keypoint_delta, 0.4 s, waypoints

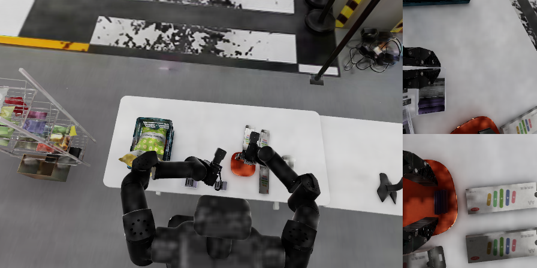R 272 1430 406, 3 99 12, 96 0 -29, 60. L 49 1378 375, -4 88 48, 88 26 -39, 2. Camera 1457, 1 93 37, 100 -1 0

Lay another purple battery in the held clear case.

R501514498516499496485499504 L500500500496499502504501499
